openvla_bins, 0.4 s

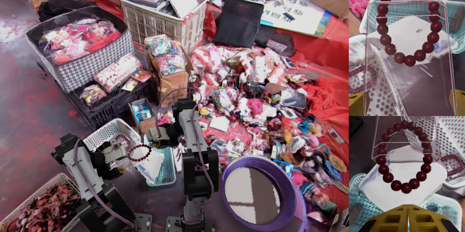R -74 118 835, -70 54 47, -39 -84 39, 0. L -221 175 807, 52 17 84, 39 83 -41, 79. Camera 936, 2 -57 -82

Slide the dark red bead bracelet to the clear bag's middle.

119 135 127 126 127 128 0 128 128 128 128 128 128 196
